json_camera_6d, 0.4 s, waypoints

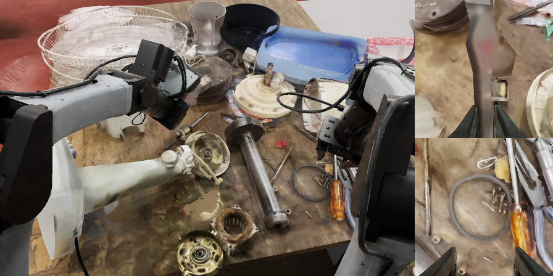R 262 44 736, -7 54 84, 91 38 -17, 45. L -75 -63 813, 25 7 97, 79 57 -24, 14. Camera 681, 0 -67 -74
{"right": {"position": [0.262, 0.044, 0.736], "rotation": [0.404, -0.752, 0.520, 0.912, 0.376, -0.165], "gripper": 0.045}, "left": {"position": [-0.075, -0.063, 0.813], "rotation": [0.567, -0.819, -0.086, 0.786, 0.569, -0.243], "gripper": 0.014}}

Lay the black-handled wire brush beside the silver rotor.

{"right": {"position": [0.288, 0.071, 0.753], "rotation": [0.207, -0.714, 0.669, 0.978, 0.162, -0.130], "gripper": 0.046}, "left": {"position": [-0.104, -0.050, 0.850], "rotation": [0.534, -0.843, -0.056, 0.785, 0.520, -0.337], "gripper": 0.000}}
